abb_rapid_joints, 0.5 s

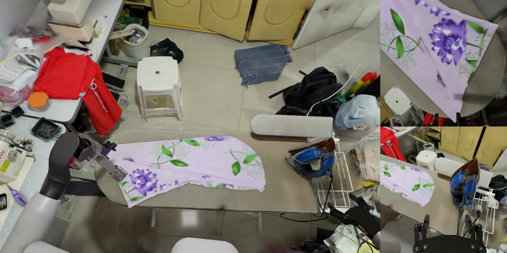R joints -65 45 106 -124 51 59 68, 257 -430 299, 76 31 -57, 39 -92 2, 71. L joints -80 73 74 -93 4 -17 -80, 459 372 114, 26 -12 -96, -76 59 -27, 36. Camera 75 35 1174, 44 1 -90, 3 -100 0
T_ROB_R: MoveAbsJ [-64.9,45.3,106.2,-123.6,51.4,59.5,67.7], vmax, fine, tool0;
T_ROB_R: g_MoveTo 70.6;
T_ROB_L: MoveAbsJ [-79.7,73.3,73.8,-92.9,4.3,-17.2,-79.5], vmax, fine, tool0;
T_ROB_L: g_MoveTo 35.8;

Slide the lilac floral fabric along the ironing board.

T_ROB_L: MoveAbsJ [-109.4,70.9,109.2,-100.6,11.7,-26.6,-79.6], vmax, fine, tool0;
T_ROB_L: g_MoveTo 35.5;
